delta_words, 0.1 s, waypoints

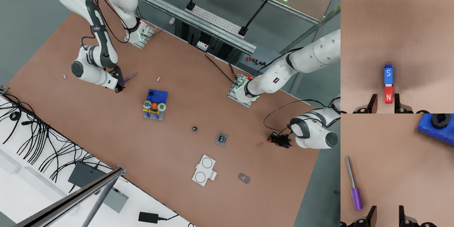R -351 847 374, 20 96 20, 30 14 -94, 33. L 738 940 -14, 1 100 0, 71 -1 -70, 26. Camera 971, 0 98 19, 100 1 0

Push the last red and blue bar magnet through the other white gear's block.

R left 60 down 38 away 72 tipnear 1 ccw 18 tipright 14 open 3 L left 2 down 14 near 7 tipaway 1
